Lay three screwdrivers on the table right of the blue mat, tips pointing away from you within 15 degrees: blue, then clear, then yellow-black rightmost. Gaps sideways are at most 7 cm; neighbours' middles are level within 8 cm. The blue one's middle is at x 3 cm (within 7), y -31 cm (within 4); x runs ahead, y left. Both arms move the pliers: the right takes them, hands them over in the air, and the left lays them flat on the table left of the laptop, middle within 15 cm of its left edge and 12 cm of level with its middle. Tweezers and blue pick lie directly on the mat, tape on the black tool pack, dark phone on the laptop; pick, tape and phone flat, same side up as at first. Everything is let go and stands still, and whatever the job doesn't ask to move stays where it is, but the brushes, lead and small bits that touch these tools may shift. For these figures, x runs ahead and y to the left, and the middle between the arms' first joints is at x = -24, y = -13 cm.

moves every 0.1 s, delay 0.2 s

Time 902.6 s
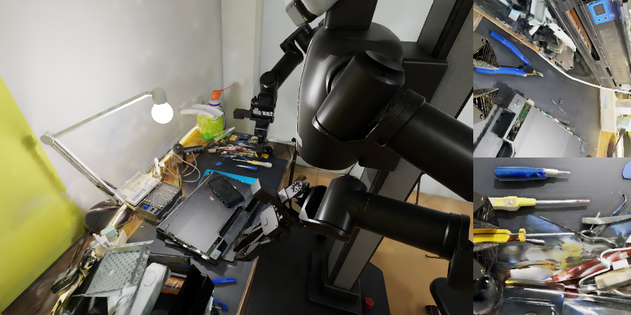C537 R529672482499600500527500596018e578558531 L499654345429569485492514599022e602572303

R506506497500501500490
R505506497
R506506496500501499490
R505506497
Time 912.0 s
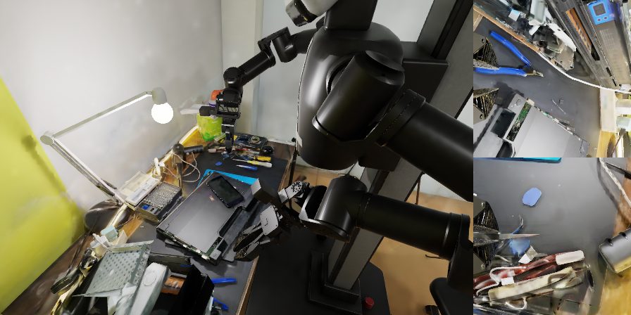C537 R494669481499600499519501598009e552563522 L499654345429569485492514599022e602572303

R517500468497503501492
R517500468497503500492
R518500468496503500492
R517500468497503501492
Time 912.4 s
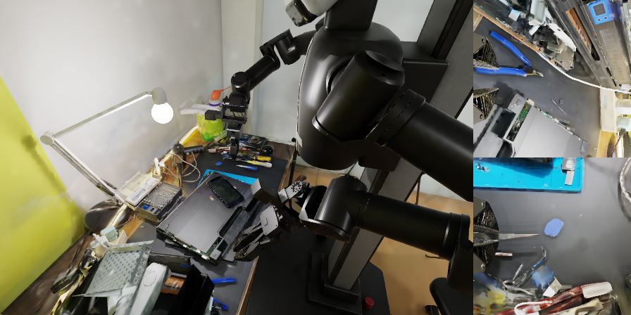C537 R499669471498600495522505597009e555565523 L499654345429569485492514599022e602572303

R517500470497502500492e510514498
R517500469497502500492e509515497
R514501470497503501492
R515501471497502500492
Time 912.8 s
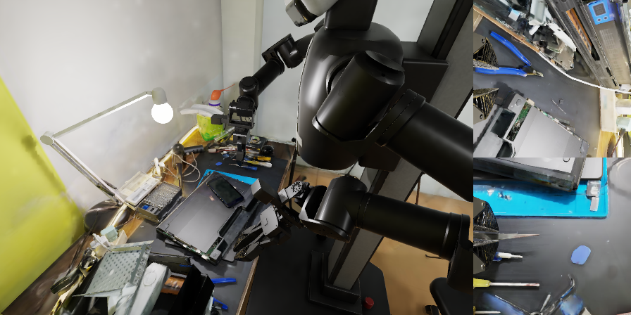C537 R505669459497600492527509596009e558569523 L499654345429569485492514599022e602572303

R511500480497501500492
R508505485
R505508489
R506509489499501500492
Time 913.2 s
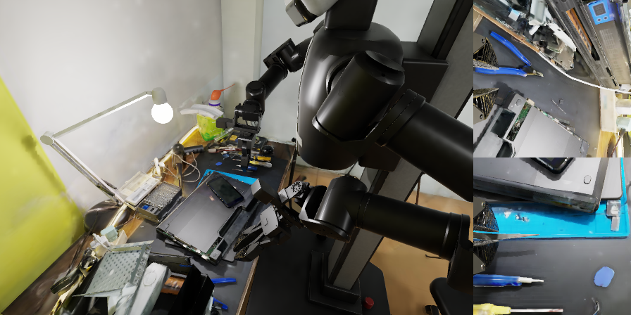C537 R510669449496599488530513595009e560573521 L499654345429569485492514599022e602572303

R505508492
R504508495
R502507497
R501507499
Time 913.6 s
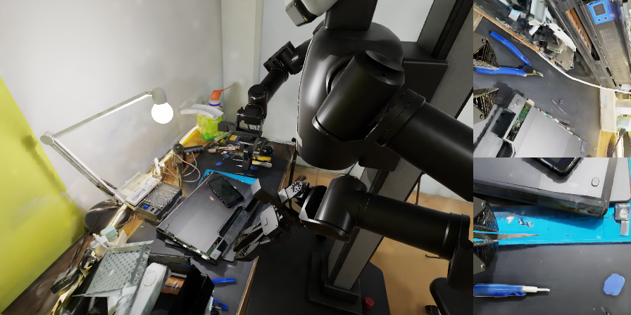C537 R511672447495599487531513594009e560575520 L499654345429569485492514599022e602572303

R501507498
R501507498
R502507499
R502505499
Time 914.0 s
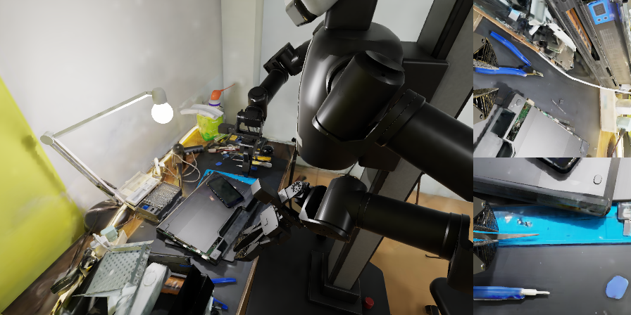C537 R511674447495599487530514594009e560576520 L499654345429569485492514599022e602572303

R501503499
R501501498
R501501498
R501501498
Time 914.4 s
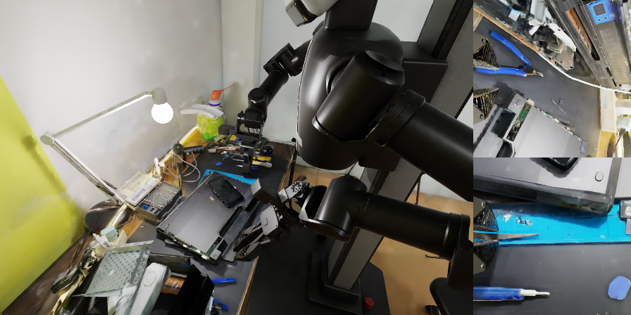C537 R511675447495599487530514594009e560576519 L499654345429569485492514599022e602572303

R501501498
R501501499
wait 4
R500501499500500500514
R500501499500500500509
R500500499500500500507
hold
hold
hold
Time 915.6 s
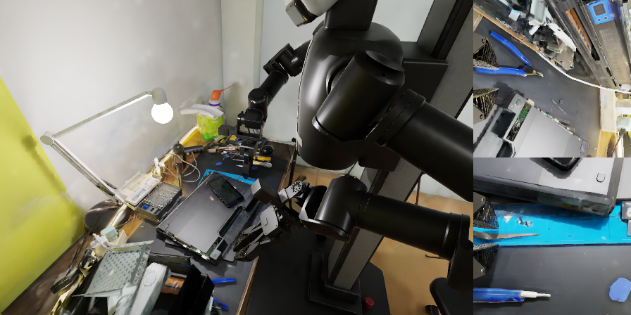C537 R511675446495599487530514594017e560576520 L499654345429569485492514599022e602572303

hold
R499487503
R499474506
R492477509500508500500
R489488509500516500500
R491496509500519499500
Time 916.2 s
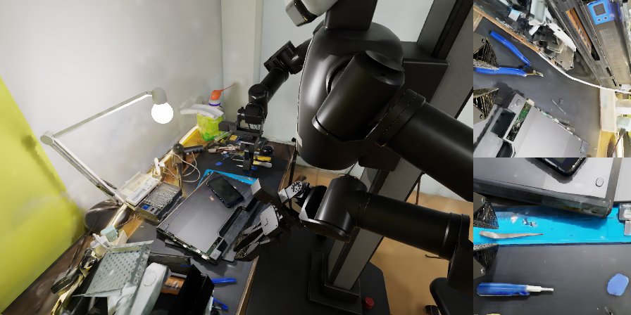C537 R511670447496599487532513594017e561575521 L499654345429569485492514599022e602572303

R492499508500519498500
R490500509500519498500
R489501508500519498500e507511496
R489501508500520499500e506512495
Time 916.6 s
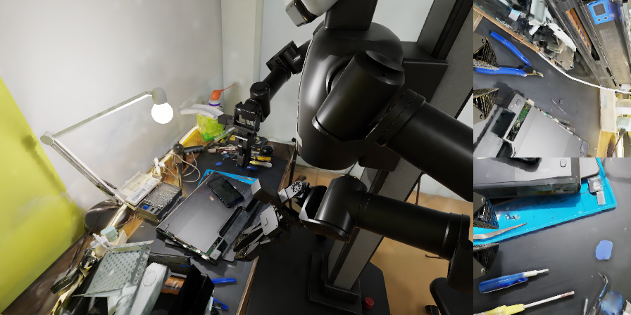C537 R506668452494599489559512580017e563576521 L499654345429569485492514599022e602572303

R489501507500520499500
R490500507500519498500
R489500506500519498500
R489501507500519498500
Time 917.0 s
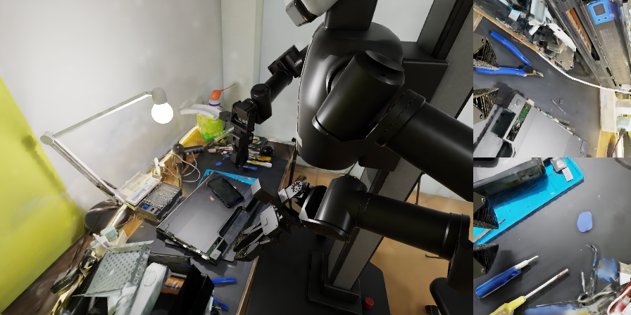C537 R502668455494599492580510560017e565579519 L499654345429569485492514599022e602572303

R489501507500519499500
R488500508500520499500
R489500508500520498500
R488501508500519498500
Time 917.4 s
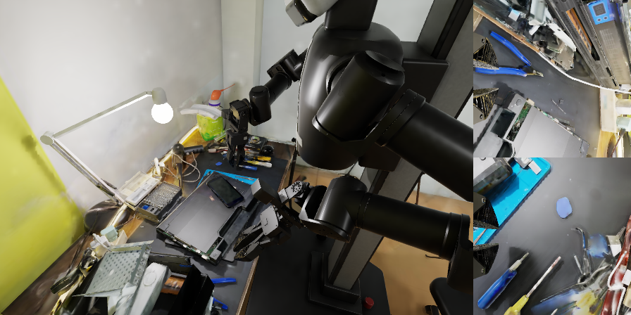C537 R498669459494600494594508534017e563583516 L499654345429569485492514599022e602572303

R488501507500519499500
R488501508500519499500
R488501508500519498500e486503491
R488500508500520498500e484501491
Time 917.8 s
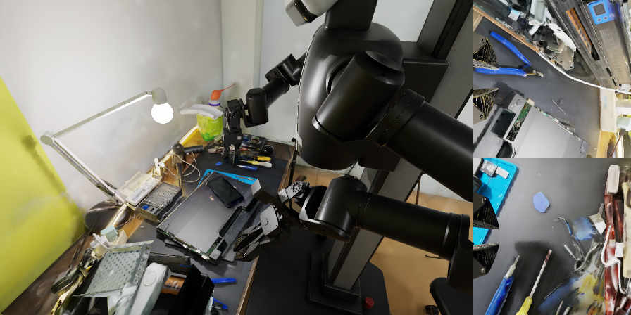C537 R493669462495600496600505507017e560586513 L499654345429569485492514599022e602572303

R486499508501519499500
R487500508501519499500
R487500509501519499500
R486500509500520499500
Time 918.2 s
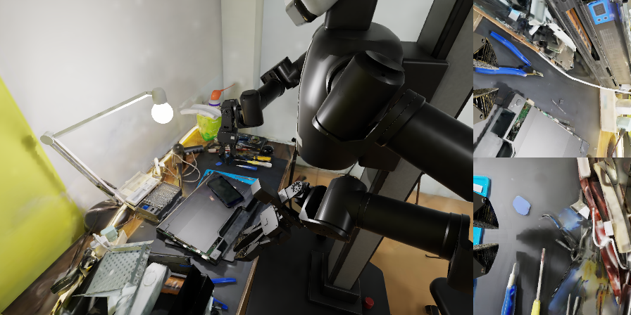C537 R489670466497600498598502478017e555588508 L499654345429569485492514599022e602572303

R486500509500520499500
R488500508500518499500e485499489
R490500506500515499500e486498491
R489498506501512500500
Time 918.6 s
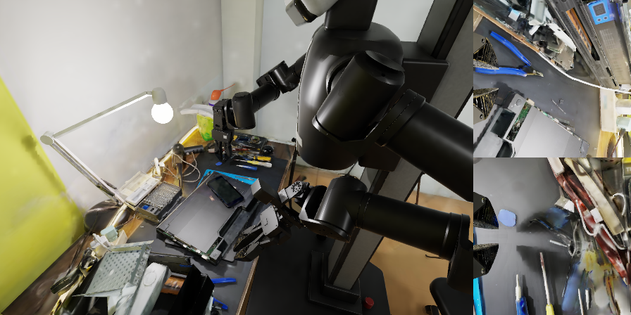C537 R485670469499600499589501455017e551590504 L499654345429569485492514599022e602572303

R494499503500507500500
R495499503500505500500
R495500504500507500500
R494500503500508500500
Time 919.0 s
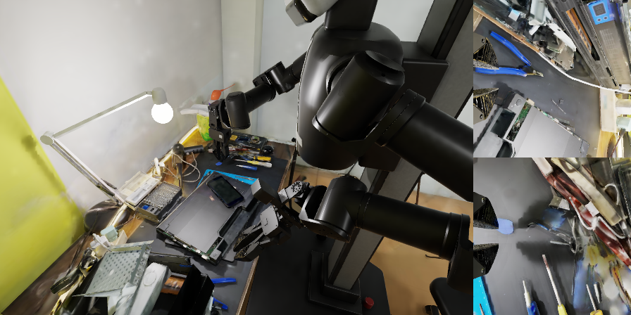C537 R483670471500600500581500442017e547590500 L499654345429569485492514599022e602572303

R494499504500508499500
R494500504500508499500
R495499503500505500500
R497499501
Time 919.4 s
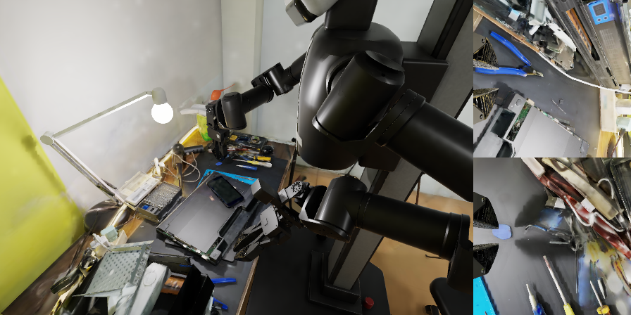C537 R481671472501600500574500433017e546590498 L499654345429569485492514599022e602572303

hold
hold
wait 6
R500502500500500500517
R501504500500500500517
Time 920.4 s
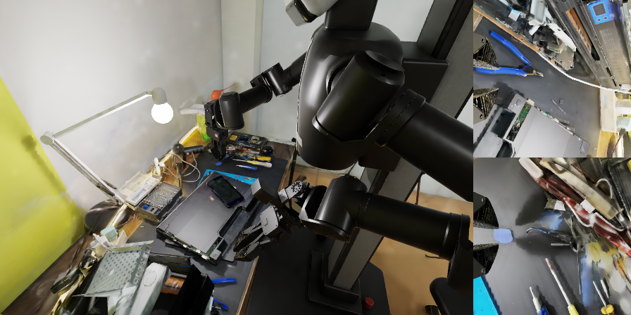C537 R480670473501600500573500432017e545590497 L499654345429569485492514599022e602572303

R502506500500500500513
R502507500500500500505
R502507500
R502507500
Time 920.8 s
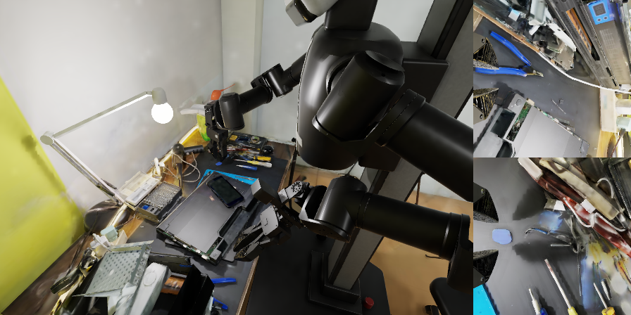C537 R480672473500600500573500432033e545591497 L499654345429569485492514599022e602572303

R502507500
R502504500
R501504500
R500505500
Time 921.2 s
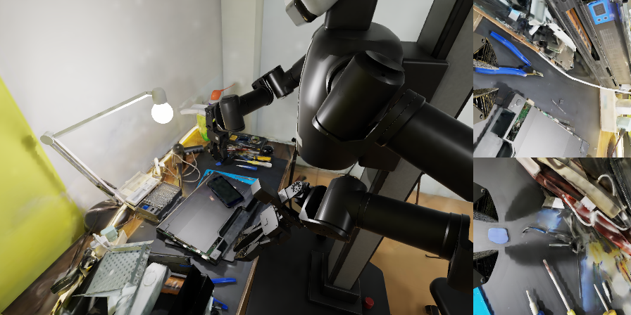C537 R480674473500600500573500432033e546592496 L499654345429569485492514599022e602572303

R501507500
R502505500
R502504500
R501503500
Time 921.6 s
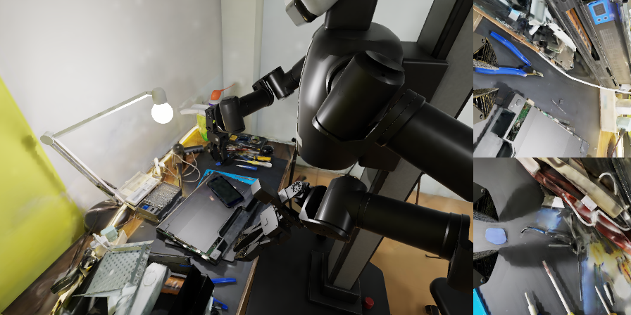C537 R481676473500600500573500432033e547593495 L499654345429569485492514599022e602572303

R501503500
R501504500
R501504500
R501504499
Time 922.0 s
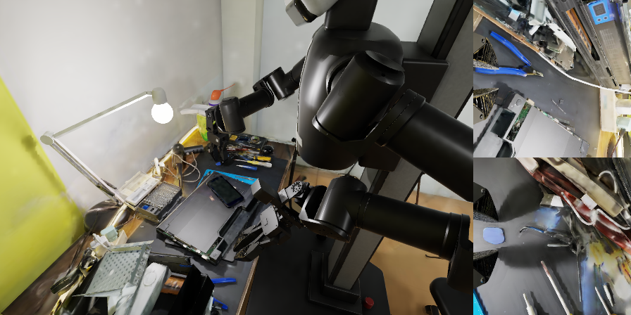C537 R480677473500600500573500432033e547594495 L499654345429569485492514599022e602572303

R501504499
R500500500
R500500500
hold
